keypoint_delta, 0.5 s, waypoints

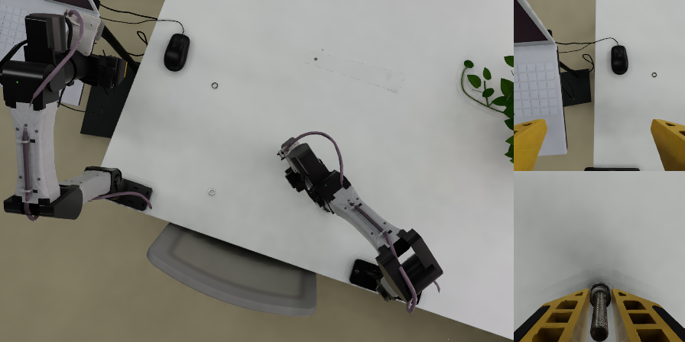R 113 1214 119, -25 92 31, 79 1 62, 18. L -347 932 331, 16 87 46, 95 0 -32, 94. Camera 1246, 0 100 9, 100 0 0

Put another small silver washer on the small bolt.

R499497500484498492514498515 L500500500500499500500499500
